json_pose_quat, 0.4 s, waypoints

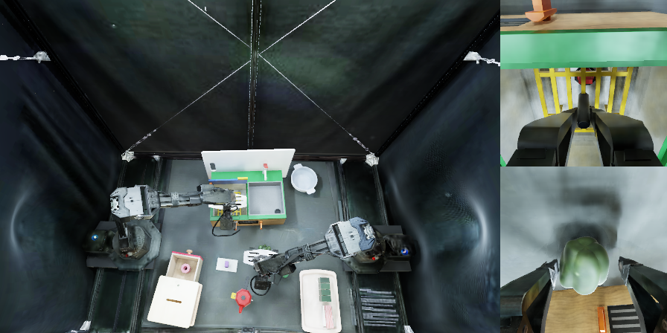R -22 -59 26, 34 -3 -94, 9 100 0, 62. L 175 89 70, 21 0 -98, -3 100 0, 12. Camera -219 17 1239, 44 -1 -90, 1 -100 2
{"right": {"position": [-0.022, -0.059, 0.026], "rotation": [0.174, 0.044, 0.984, -0.008], "gripper": 0.062}, "left": {"position": [0.175, 0.089, 0.070], "rotation": [0.104, -0.014, 0.994, 0.000], "gripper": 0.012}}

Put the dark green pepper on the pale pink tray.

{"right": {"position": [-0.020, -0.063, 0.022], "rotation": [0.177, 0.048, 0.983, -0.012], "gripper": 0.063}, "left": {"position": [0.175, 0.089, 0.071], "rotation": [0.104, -0.014, 0.994, -0.001], "gripper": 0.000}}
